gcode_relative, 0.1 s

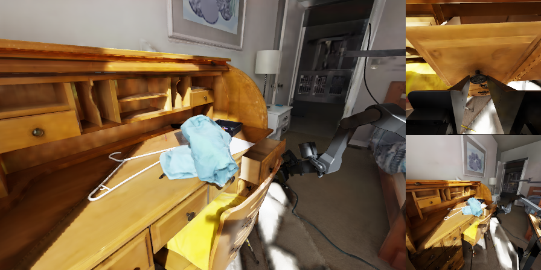R 501 -265 63, 87 -14 -48, -16 -99 -1, 29. Camera 355 553 534, 54 -77 -35, -82 -57 -1

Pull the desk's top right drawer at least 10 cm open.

G91 G1 X-1.4 Y0.5 Z0.0 A0.0 B0.0 C0.0 S20.7
